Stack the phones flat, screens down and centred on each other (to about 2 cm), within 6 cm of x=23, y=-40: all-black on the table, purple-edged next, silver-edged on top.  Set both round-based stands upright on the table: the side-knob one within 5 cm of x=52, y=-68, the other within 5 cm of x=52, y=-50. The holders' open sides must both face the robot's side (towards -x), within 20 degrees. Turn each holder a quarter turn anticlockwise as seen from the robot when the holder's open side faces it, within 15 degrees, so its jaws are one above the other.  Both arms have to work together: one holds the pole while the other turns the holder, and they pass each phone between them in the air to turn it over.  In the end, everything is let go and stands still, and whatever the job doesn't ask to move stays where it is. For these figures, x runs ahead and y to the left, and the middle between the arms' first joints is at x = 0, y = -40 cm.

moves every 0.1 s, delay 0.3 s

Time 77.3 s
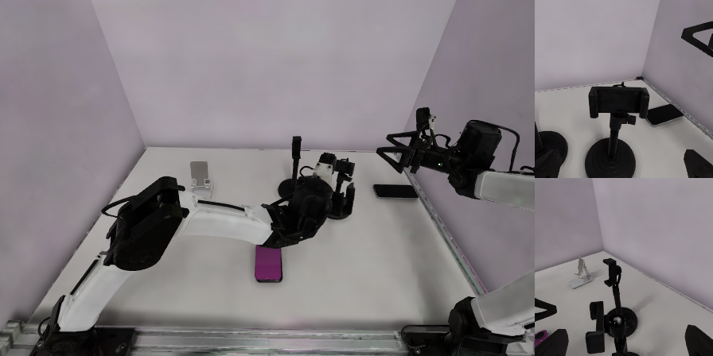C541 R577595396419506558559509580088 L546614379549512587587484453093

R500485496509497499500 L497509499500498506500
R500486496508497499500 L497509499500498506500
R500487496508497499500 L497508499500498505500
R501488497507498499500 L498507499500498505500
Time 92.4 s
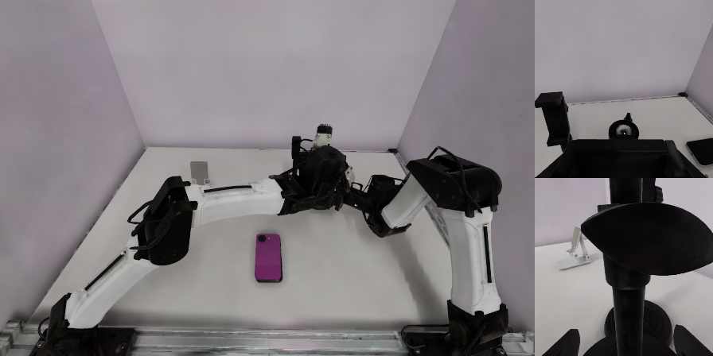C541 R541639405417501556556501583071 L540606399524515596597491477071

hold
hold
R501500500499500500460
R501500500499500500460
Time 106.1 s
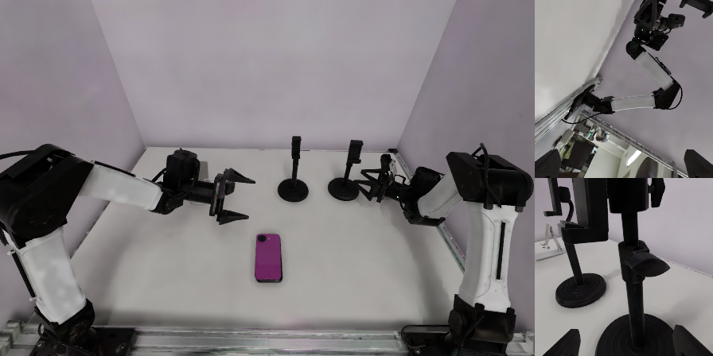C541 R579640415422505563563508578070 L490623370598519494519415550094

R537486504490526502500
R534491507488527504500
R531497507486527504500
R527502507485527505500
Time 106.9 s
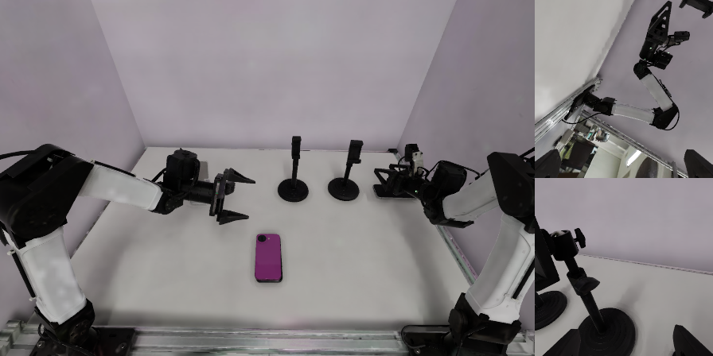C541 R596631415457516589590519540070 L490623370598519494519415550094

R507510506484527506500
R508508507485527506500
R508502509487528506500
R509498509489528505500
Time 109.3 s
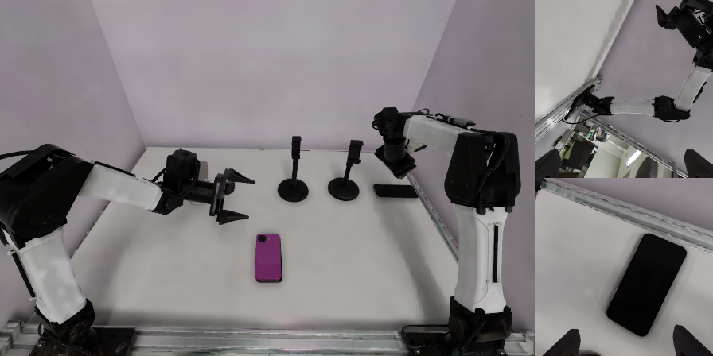C541 R609639424542586528535513407070 L490623370598519494519415550094

R504505489490509495500
R503506491492506495500
R503507488493503495500
R503504491495501495500
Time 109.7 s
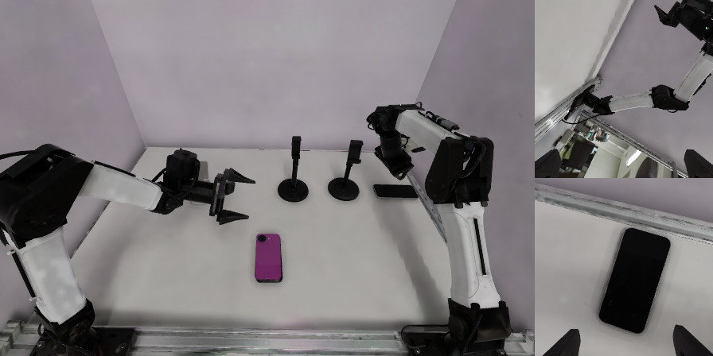C541 R610640423544588517523507403070 L490623370598519494519415550094

R502503495497501495500
R502503495497500495500
R502504496497500496500
R500504498498500497500
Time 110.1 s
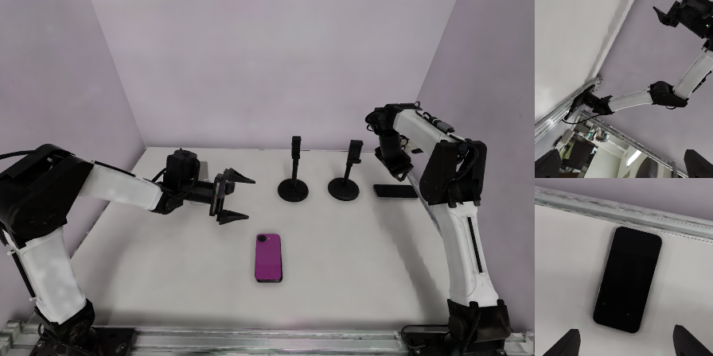C541 R610641421545588512521503402070 L490623370598519494519415550094

R500505499
R500504500
hold
hold
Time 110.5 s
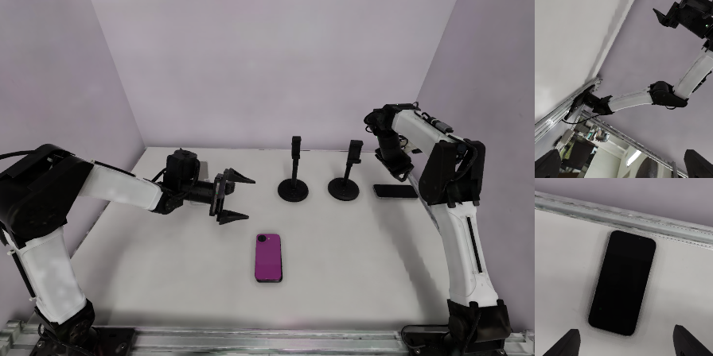C541 R611642420548587510521500402070 L490623370598519494519415550094

R500498501
R500498501
R500498501
R500498501
R500498501
R500498501
R500498501
R500498501
R500498501
R500498501
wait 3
R504506502500500500524
R508513503500500500524
R515526505500500500516
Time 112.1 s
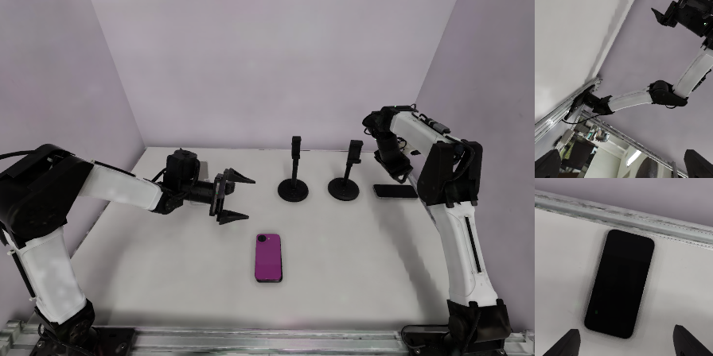C541 R611643420549587509521499402070 L490623370598519494519415550094

R520537505
R521531505500500500500
R522527507
R518524509
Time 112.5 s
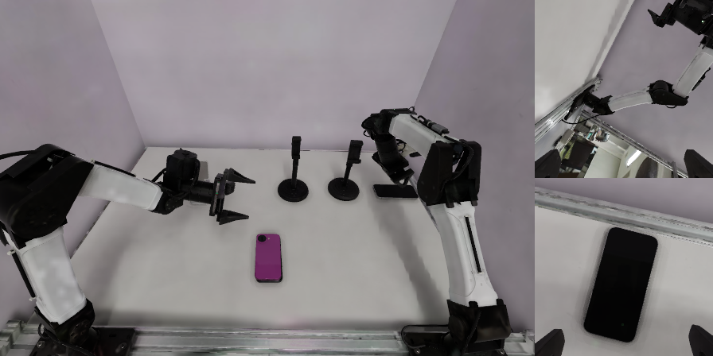C541 R612648420549587509520498402094 L490623370598519494519415550094

R513524507
R512523505
R512524503
R512525501
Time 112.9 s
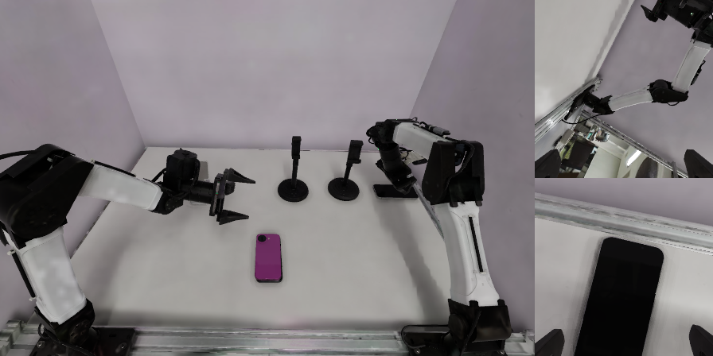C541 R617654422549587509519500402094 L490623370598519494519415550094

R511524500
R510523499
R509525498497499501500
R507524497496499501500
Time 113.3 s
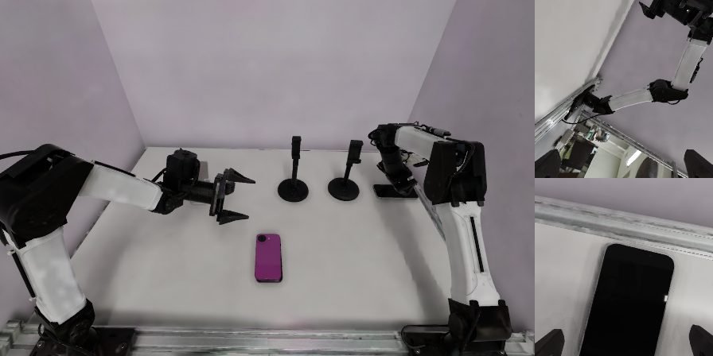C541 R619656423549586512519502402094 L490623370598519494519415550094

R507523497496499501500
R507523497496499501500
R507522497496499501500
R506521496496499501500
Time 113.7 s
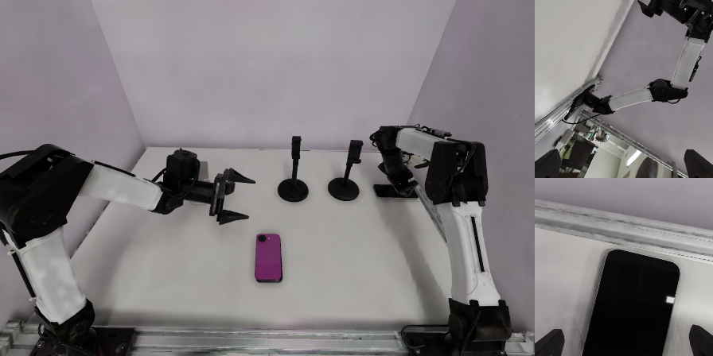C541 R621659424549586512519503402094 L490623370598519494519415550094

R505521495495499501500
R504520495495499501500
R504519495495499501500
R504517495496499501500
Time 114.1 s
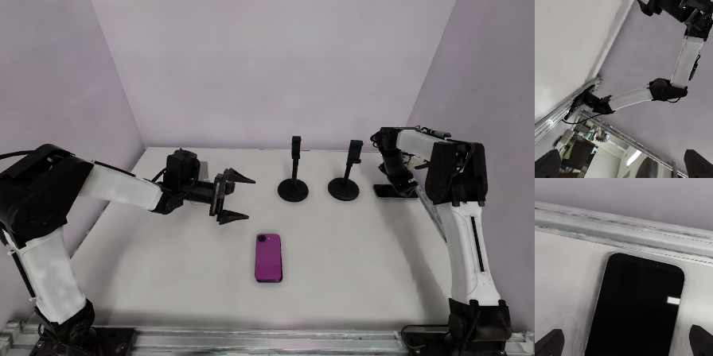C541 R622659424549586512519503402094 L490623370598519494519415550094

R504515495496499501500
R503514496496499501500
R502511497497499501500
R500507498
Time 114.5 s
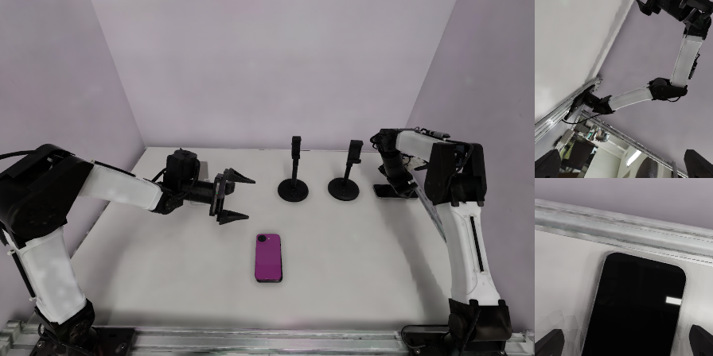C541 R622661424549586511519502402094 L490623370598519494519415550094

R498501500
R498498501
R499497501
R499497501
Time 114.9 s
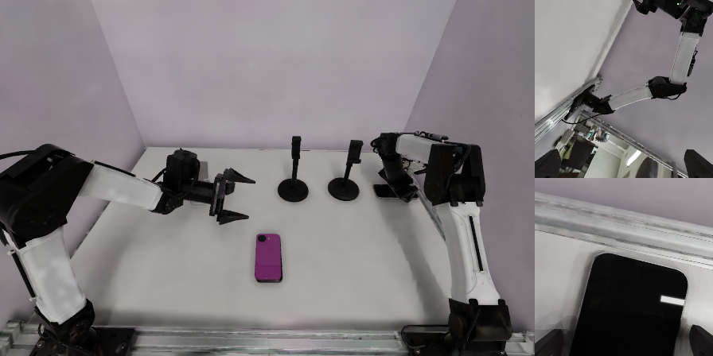C541 R623665423549587508520499402094 L490623370598519494519415550094

R499497501
R499497501
R499497500
R499497500
R499497500
R499497500
R499497500
R499497500
R499497500
R500497500
R500497500
R500497500
R500498500
R500498500500500500464
R500497500500500500464
R500498501500500500477
R500498500500500500481
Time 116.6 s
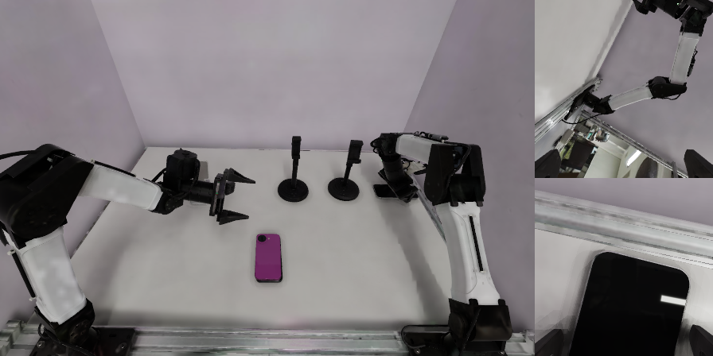C541 R623665423548587509520499402081 L490623370598519494519415550094

R500498500500500500481
R500498500500500500482
hold
hold
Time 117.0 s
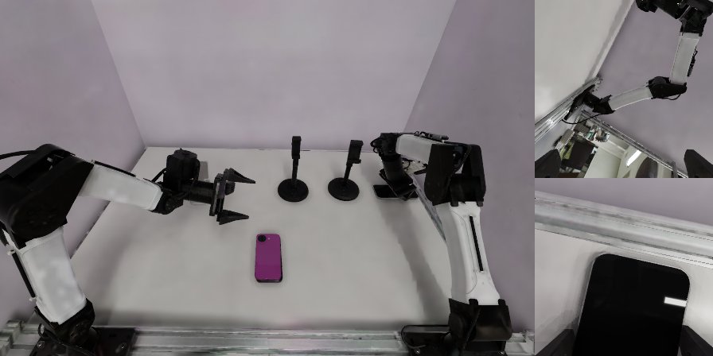C541 R623665423548587509520500402077 L490623370598519494519415550094

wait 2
R500494500
R500489500
R500481500
R500474502
R499463503504499500490
R498456501505499501490
R489455490508496505490
R481458482512493508490
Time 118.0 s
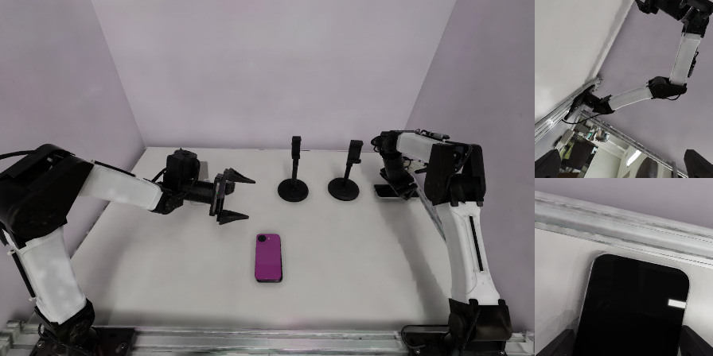C541 R622662422547588507520497402077 L490623370598519494519415550094

R482470483511493507490
R476477490514492509490
R470484498517491510490
R468494494515490511490
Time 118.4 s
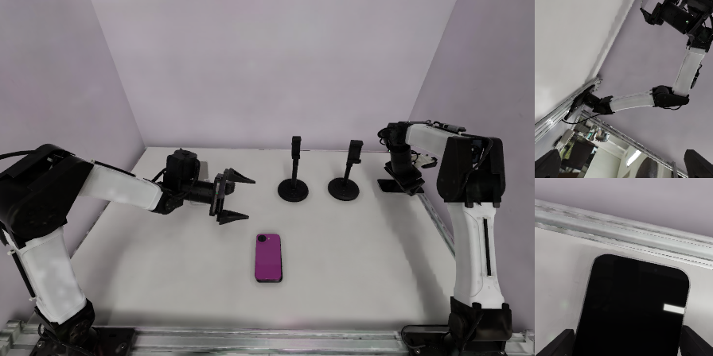C541 R620650412542590510522501402077 L490623370598519494519415550094

R463491493516490512490
R461485498519490513490
R462486500519491513490
R458488499519491513490
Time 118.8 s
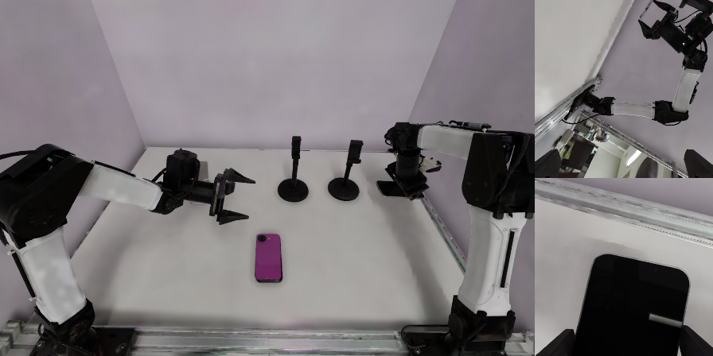C541 R612647405531593521528512405077 L490623370598519494519415550094

R455490501519492514490
R455492500518493514490
R452492502518494516490
R451491504519495517490
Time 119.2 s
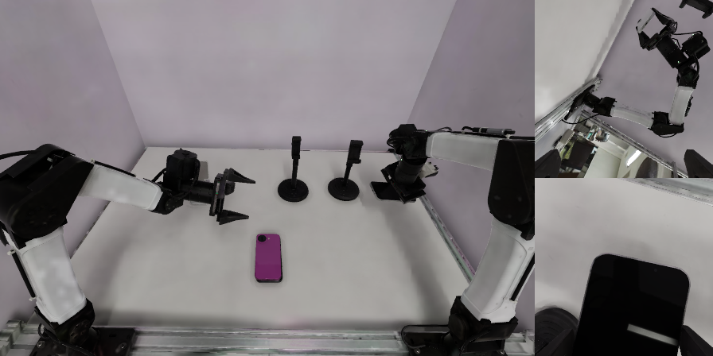C541 R602643398518592534534527410077 L490623370598519494519415550094

R451491505519496517490
R449490506519496517490
R447489508519496518490
R448488510519497518490
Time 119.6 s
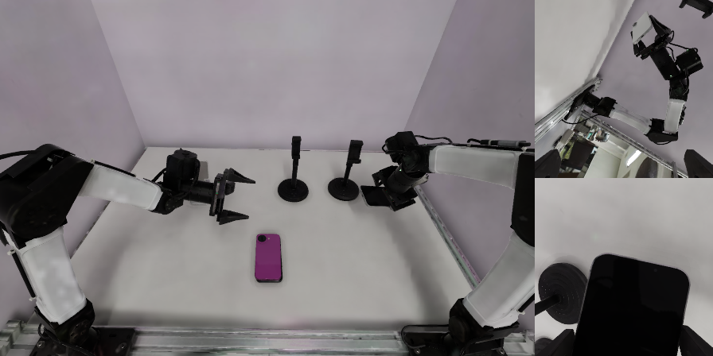C541 R588643392502589545536541416077 L490623370598519494519415550094

R447487511519497519490
R446485512520497520490
R449484512520497520490
R447482513520497521490
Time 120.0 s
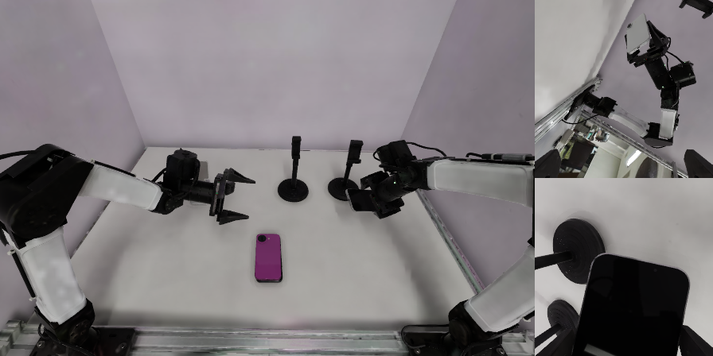C541 R576642389490585552535552422077 L490623370598519494519415550094

R446479514521497522490
R448477515520497521490
R446475513521496522490
R445473512521496522490
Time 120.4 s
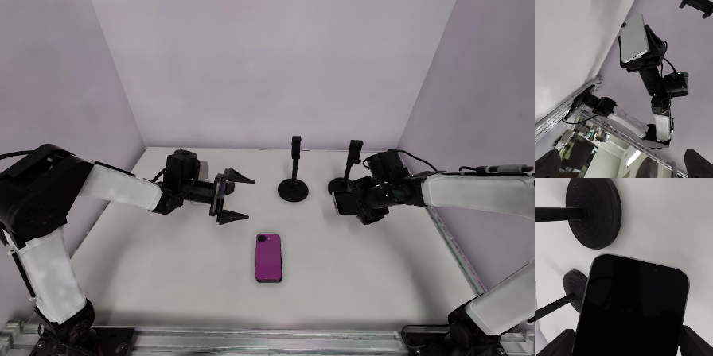C541 R563643387477577560530564429077 L490623370598519494519415550094

R450474511520497521490
R448474509520496522490
R448475507521497523490
R453479507519497521490
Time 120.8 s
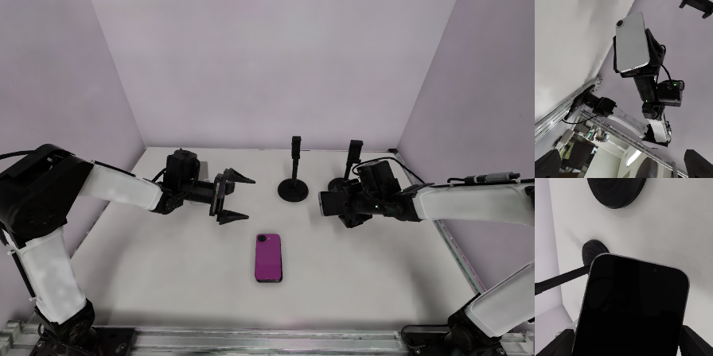C541 R549640385464566566525575439077 L490623370598519494519415550094

R452480503519497521490
R452476502520497522490
R455474501520498522490
R458474500518498522490
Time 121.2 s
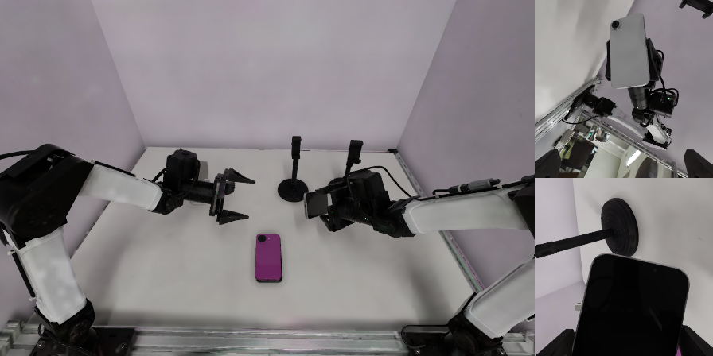C541 R537639382451553570517584448077 L490623370598519494519415550094

R465473501517499520490
R471472502516500519490
R476474501515500517490
R480477501513500516490
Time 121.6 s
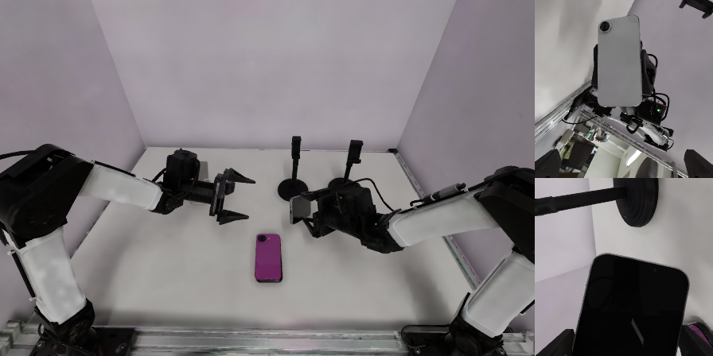C541 R525638379442540571509590458077 L490623370598519494519415550094

R483479501511500514490
R485481501510500513490
R486482500509500513490
R486483499509500513490
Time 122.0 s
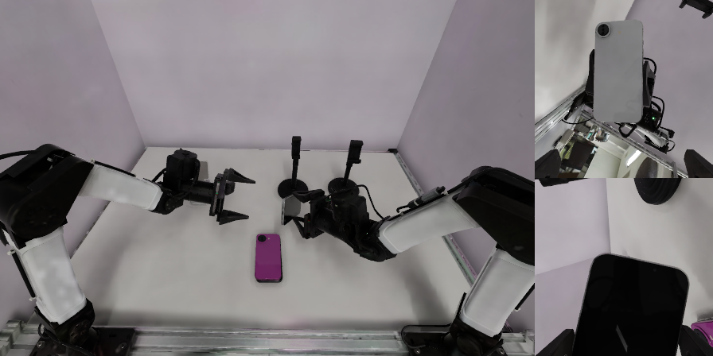C541 R519636378438530573503593464077 L490623370598519494519415550094

R487484499509500512490
R489484500508500511490
R492483501507500510490
R494484502507500510490
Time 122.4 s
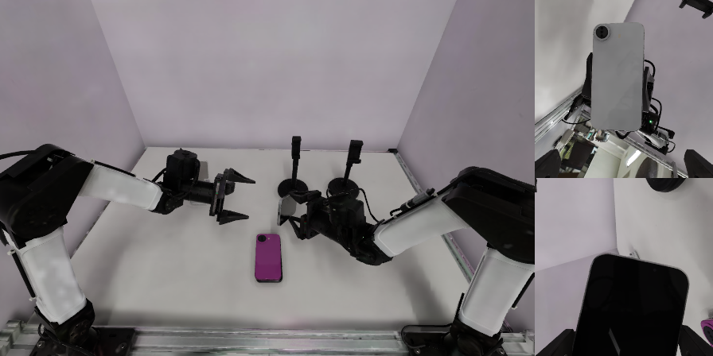C541 R517635377437526573500594467077 L490623370598519494519415550094

R495485502506501509490
R495485502506501509490
R495487502506501509490
R495486502505500508490
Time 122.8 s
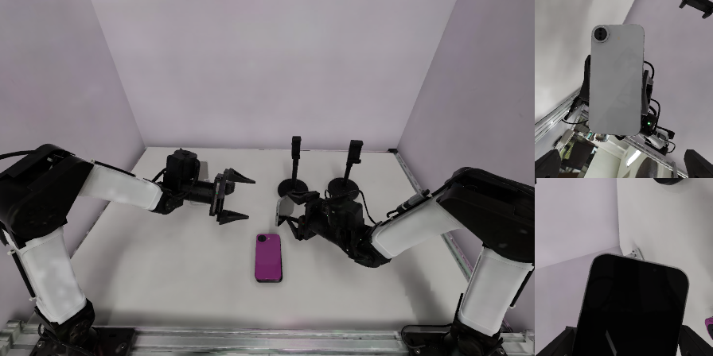C541 R516635377436524573499595468077 L490623370598519494519415550094

R496485502505500508490
R498482502505500507490
R498483501505500507490
R499487501504500505490
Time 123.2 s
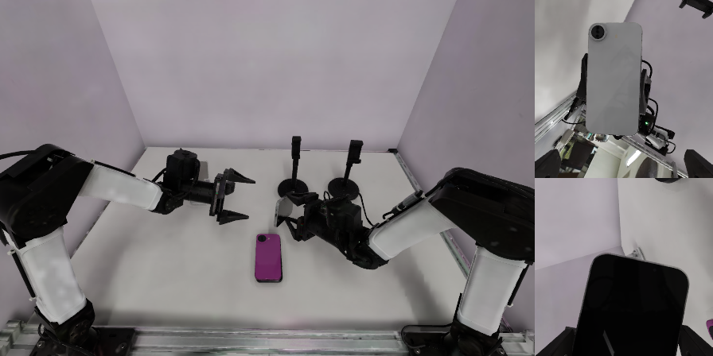C541 R515636377436522573497595469077 L490623370598519494519415550094

R499492500503500503490
R499496500
hold
R500503500
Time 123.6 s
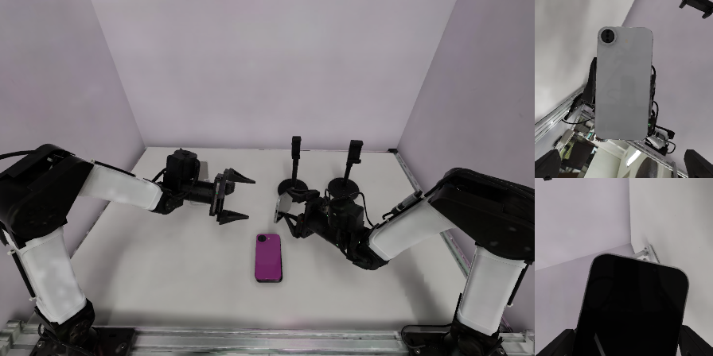C541 R515631377435515574491596473077 L490623370598519494519415550094

R500503500
R500503500
R500502500
hold
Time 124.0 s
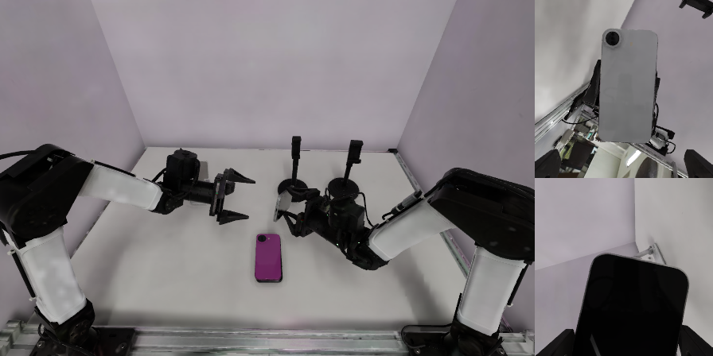C541 R514631377435514574490596473077 L490623370598519494519415550094

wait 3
L507502500
L513503500501501499500
L525505501502501497500
L534505501504502496500
L530500502505501495500
L527496503505500495500
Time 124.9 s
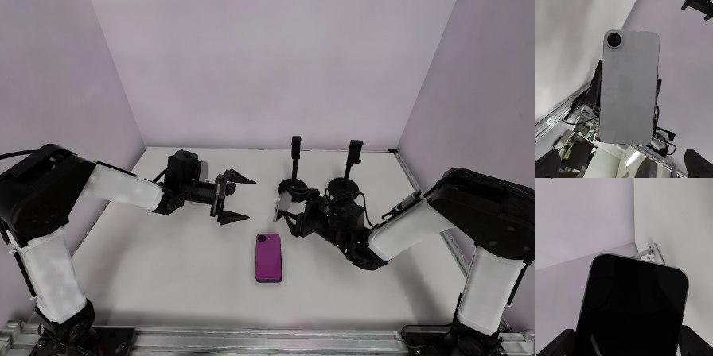C541 R514631377435514574490596473077 L492625370598519493520416551094

L523492505506499495500
L520491506506499495500
L519493504505499496500
L517495502504499497500
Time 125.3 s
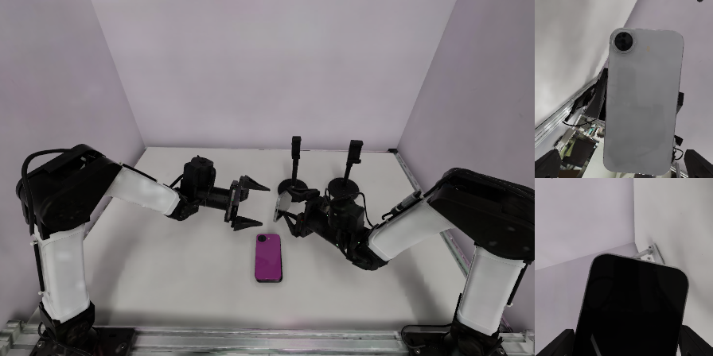C541 R514631377435514574490596473077 L500628370598517491519416550094

L516495502503498498500
L511495503503498498500
L510495503503499498500
L510496504503499498500
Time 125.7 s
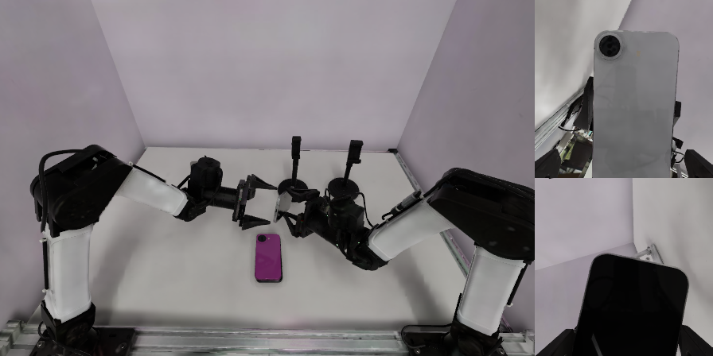C541 R514631377435515574491596473077 L505628370598516491518415549094

L511496504503499498500
L511496502503499498500
L510496501503499498500
L508495502503499498500
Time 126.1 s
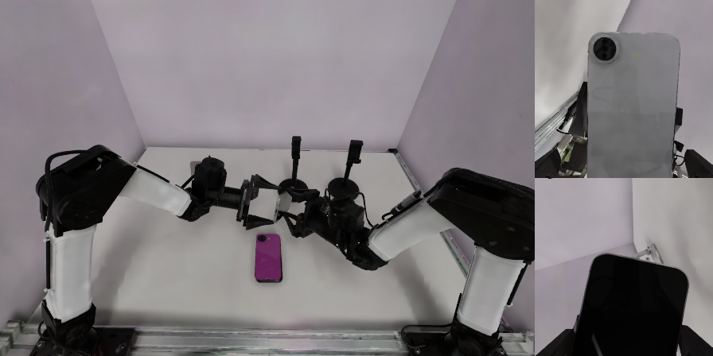C541 R514631377435515574491596473077 L508628370598516491518414548094

L507495503503499498500
L505495503503499498500
L504495502503499498500
L504495502502499498500
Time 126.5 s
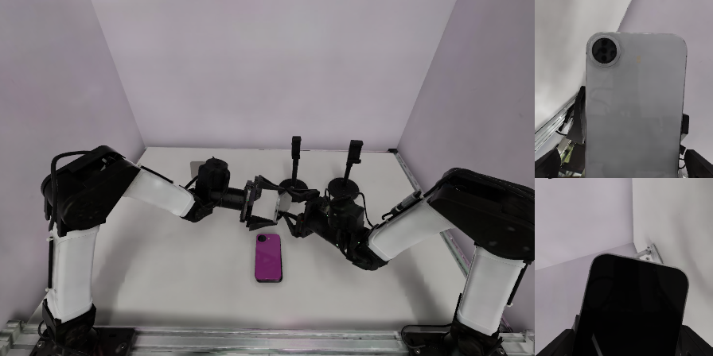C541 R514631377435515574491596473077 L509628370598516492518414548094

L504495501502499498500
L503496501502500498500
L502496501
L501497502
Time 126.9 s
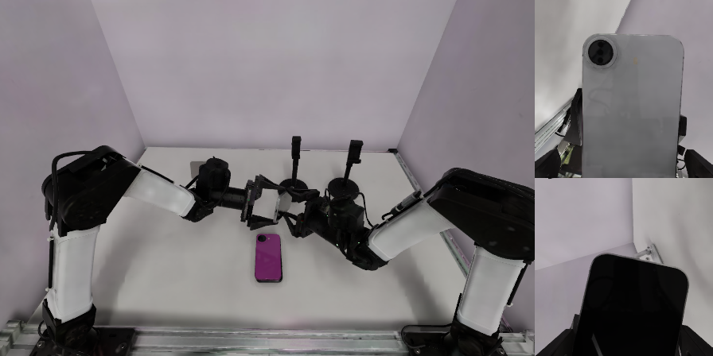C541 R514631377435515574491596473077 L510628370598516492518414548094

hold
hold
hold
hold
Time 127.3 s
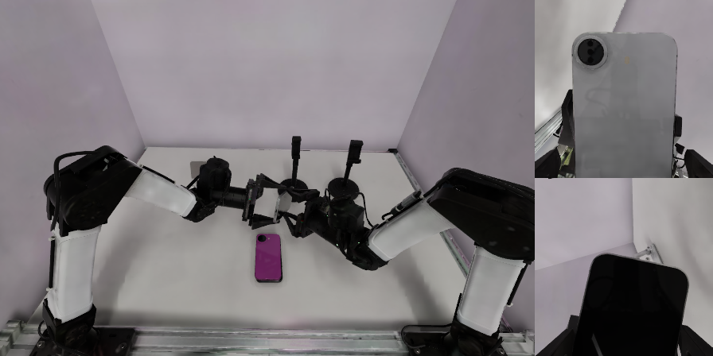C541 R514631377435515574491596473077 L511627370599514492516413546094

hold
L499501500500500500464
L499501500500500500464
L500501499500500500478
L500501499500500500487
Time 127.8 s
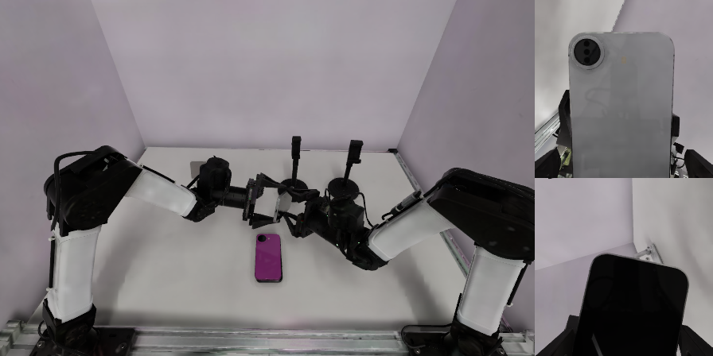C541 R514631377435515574491596473077 L511627371599514492516413546080

L500501499500500500487
L499501500500500500487
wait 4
R500500500500500500518
R500500500500500500518
R500500500500500500516
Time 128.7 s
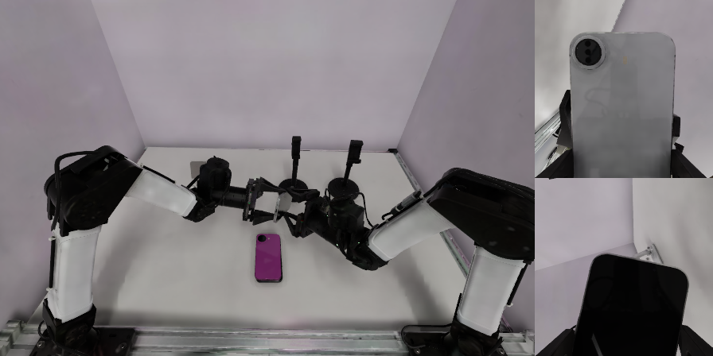C541 R514631377435515575491596473077 L511627371599514492516413546071

L500498499
L500497499
L500497499
L499497499
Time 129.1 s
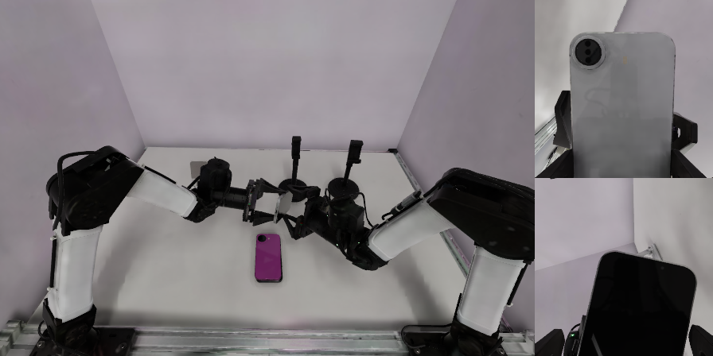C541 R514631377435514575490596473094 L511628371599515492517413547071

L499497499
R503500497 L499497499
R505499494 L500497499
R510499489 L499498498502500503490
R514498484 L499500496504500506490
R521493479 L497503494507500512490
R526488478 L497501491510501515490
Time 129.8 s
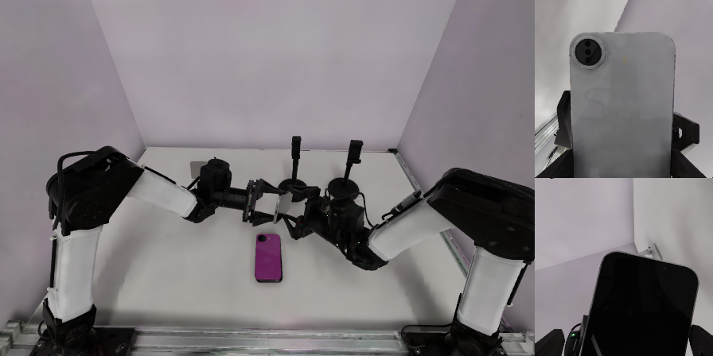C541 R515632377435515574491596473094 L510629370599515492517414547071

R533488493 L497498489513502518490
R538491509 L498497490515502519490
R531495514 L499495494514502516490
R533499521 L498497495514502517490
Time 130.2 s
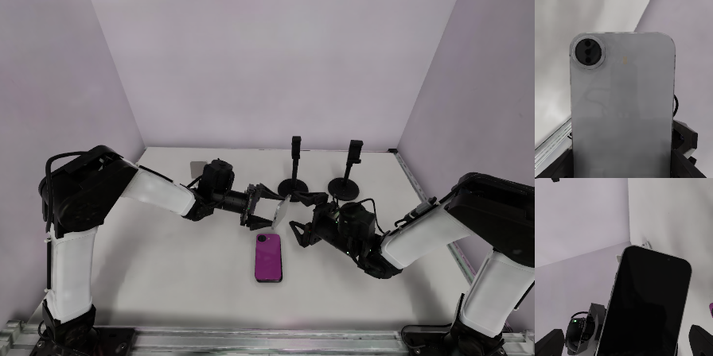C541 R521631370434516574492596472094 L509633368595529492530416546071

R530499520 L496499494514502519490
R523498515500496500500 L497496496512502515490
R521498514500497500500 L497493494513503517490
R514498509501495500500 L496492494514503518490
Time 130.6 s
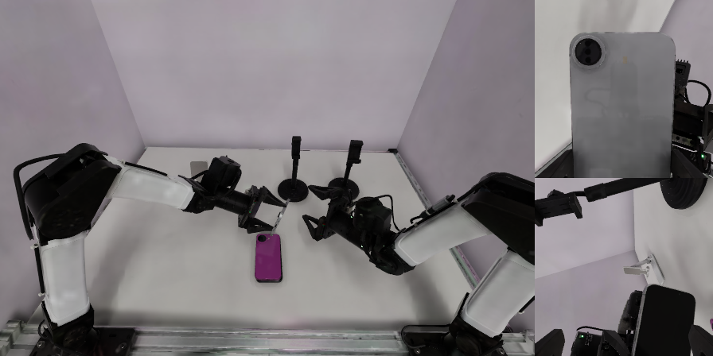C541 R530630377436515575490596472094 L509636365588547494545419538071

R509498505501496500500 L496492494515503521490
R507498504501497500500 L494492492516503523490
R503498501 L492493491516503524490
R501498499 L490494491516502525490
